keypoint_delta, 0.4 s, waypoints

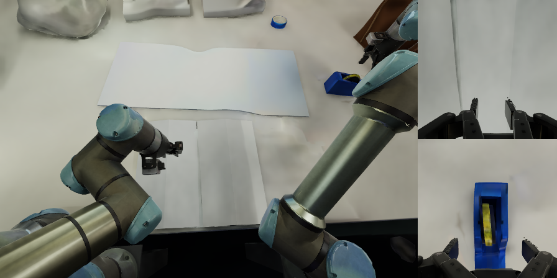R 712 612 677, 0 100 0, 8 0 100, 88. L -117 623 266, 17 97 20, -98 18 -5, 41. Camera 743, 2 89 46, 100 -3 0

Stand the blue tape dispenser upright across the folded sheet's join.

R500500500500500500500500500 L344426536480495512472507512
